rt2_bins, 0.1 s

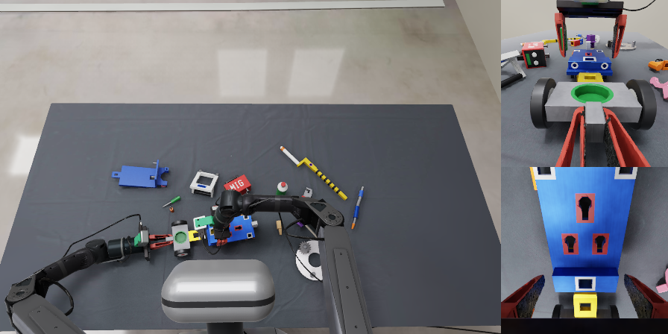R 398 53 62, -3 26 -97, -99 -16 -1, 97. L 369 220 48, 17 -98 -12, -99 -17 0, 14. Camera 65 -30 1208, 45 -3 -89, -3 -100 2

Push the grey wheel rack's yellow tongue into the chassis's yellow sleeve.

0 128 129 127 128 128 128 2 128 128 128 128 128 128 255
